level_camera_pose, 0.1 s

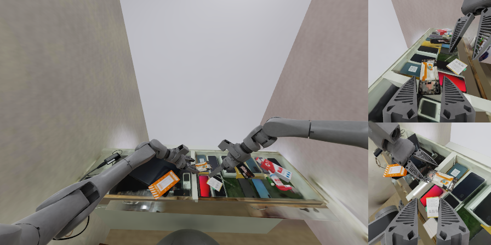R 178 574 400, -47 88 9, 66 29 69, 69. L 76 626 486, 73 66 17, 24 -1 -97, 84. Base. Camera 662, 0 50 87, 100 0 0
R544644350453588509566529569069 L519657371573566517524499403084 B500500500

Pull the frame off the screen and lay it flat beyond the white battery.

R544644350453588508566529569070 L519657372573566517524499403086
